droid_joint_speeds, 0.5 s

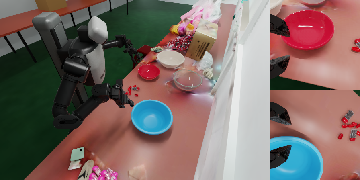R joints 19 -49 3 -152 36 43 83, 297 -209 178, 24 33 -92, 97 0 25, 56. L joints 24 39 40 -98 -32 -41 -69, 348 479 126, 47 -25 -84, -82 22 -53, 51. Camera 386 -888 1030, -4 71 -70, 100 5 0

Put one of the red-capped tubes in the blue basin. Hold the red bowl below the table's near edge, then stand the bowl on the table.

[-1.22, 0.43, 1.56, 0.41, 0.61, 0.01, 0.57, 0.40, 0.03, 0.00, -0.03, -0.07, -0.21, -0.12, 0.10, 0.45]
